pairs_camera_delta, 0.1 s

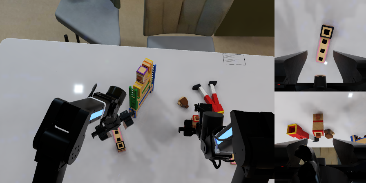R 235 124 995, 2 -19 98, -100 -5 1, 58. L -74 153 998, 13 47 87, -87 47 -12, 58. Camera 1023, 1 -50 -86

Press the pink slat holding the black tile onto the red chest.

R: position x=+6 y=+0 z=+30 rotation rx=+4.1 ry=-1.5 rz=-3.2 grip=+1 | L: position x=-5 y=+4 z=+18 rotation rx=-1.2 ry=-1.9 rz=+12.9 grip=+1
